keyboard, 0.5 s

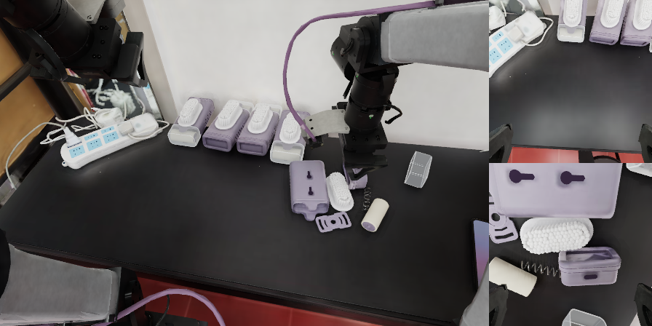R 166 455 402, -2 100 5, 2 -5 100, 90. L -214 250 394, 6 89 45, 99 1 -17, 90. Camera 562, -6 75 65, 100 8 0

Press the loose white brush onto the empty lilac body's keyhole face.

R> a7 f9 s1 k1 q4
